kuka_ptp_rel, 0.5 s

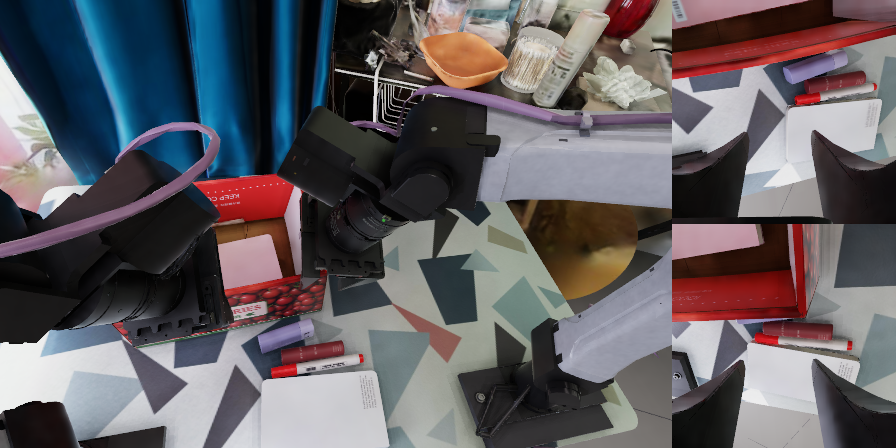R joints 63 88 73 -55 11 65, 153 -10 154, 32 23 -92, -3 -97 -25, 49. L joints -60 53 50 -59 -14 -58, 115 134 164, 44 -28 -85, -5 -96 28, 47. Camera -82 58 569, 60 -19 -78, -18 -98 10

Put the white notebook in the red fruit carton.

R: PTP_REL {A1 21.27, A2 -21.11, A3 -23.07, A4 -0.29, A5 4.86, A6 19.85}
R: GRIP(44.3)
L: PTP_REL {A1 -28.94, A2 5.82, A3 -14.96, A4 12.69, A5 -10.63, A6 -22.76}
L: GRIP(42.0)
